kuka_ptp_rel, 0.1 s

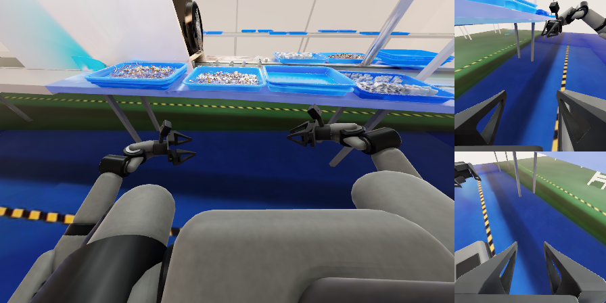R joints 16 52 34 -138 36 42 -58, 495 -221 -115, 51 72 -47, 82 -57 1, 47. L joints 28 51 37 -133 42 19 -72, 440 205 -132, 33 -91 -26, -94 -34 0, 89. Torso joints 261. Base. Camera 62 57 233, 69 0 -72, 0 -100 0

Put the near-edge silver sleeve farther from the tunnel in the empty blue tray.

R: PTP_REL {A1 0.00, A2 -0.09, A3 0.00, A4 0.00, A5 -0.29, A6 0.00, A7 0.00}
R: GRIP(46.6)
L: PTP_REL {A1 0.00, A2 -0.01, A3 0.00, A4 0.00, A5 -0.20, A6 0.00, A7 0.00}
SET_torso({t1 8.2})
